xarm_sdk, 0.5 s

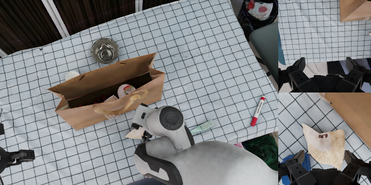R 388 -66 75, 11 14 -98, 78 -62 0, 85. L 356 342 362, 0 -1 -100, -2 -100 1, 85. Camera 252 10 1096, 27 -7 -96, -27 -96 0
right.set_servo_cartesian([388.4, -66.0, 75.3, 179.8, -10.1, 51.7])
right.set_gripper_position(849)
left.set_servo_cartesian([356.3, 342.3, 361.8, 179.5, 0.0, -1.3])
left.set_gripper_position(849)

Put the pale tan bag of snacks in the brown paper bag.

right.set_servo_cartesian([400.2, -58.8, 49.2, 179.9, -9.3, 51.6])
right.set_gripper_position(850)
left.set_servo_cartesian([356.3, 342.5, 361.8, 179.5, 0.0, -1.3])
left.set_gripper_position(847)
